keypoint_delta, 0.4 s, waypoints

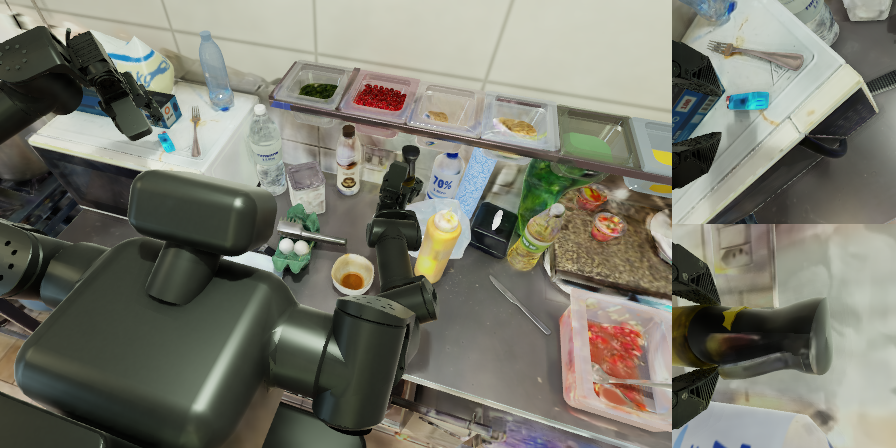R 229 856 877, 38 29 88, 92 0 -40, 59. L -457 571 751, -13 89 43, -85 13 -51, 39. Camera 959, 0 78 62, 100 0 0

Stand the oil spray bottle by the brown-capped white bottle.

R502500499537501484463500516 L500500500496500498504499502
